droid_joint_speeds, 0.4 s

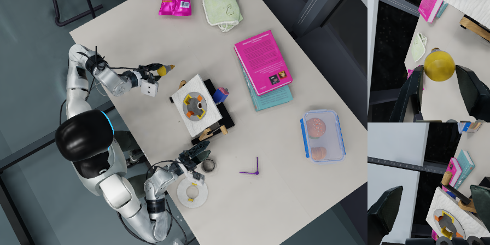R joints -13 -55 34 -53 98 -55 -36, 307 -165 216, 100 3 2, 2 -17 -99, 83. L joints -81 78 -42 -45 -104 83 55, 314 157 203, 89 1 -46, -42 -40 -82, 38. Camera 157 -260 1229, 12 20 -97, 85 -53 0

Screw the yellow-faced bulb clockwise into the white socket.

[0.00, 0.00, 0.00, 0.00, 0.00, 0.00, 0.00, 0.00, -1.15, -0.38, -0.77, 0.18, 0.10, 0.23, -0.74, 0.68]
